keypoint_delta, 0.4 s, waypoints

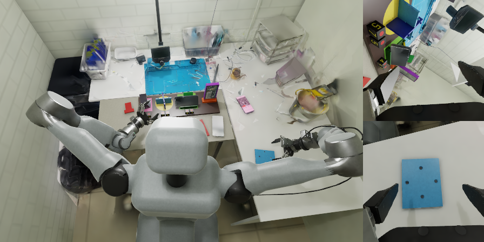R 514 1074 427, -51 86 11, 15 -4 99, 100. L -141 987 660, 54 17 83, -45 -78 44, 89. Camera 1140, 1 87 50, 100 -1 0

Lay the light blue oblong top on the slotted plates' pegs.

R524513493508499481498507491 L500500499499497503503504499
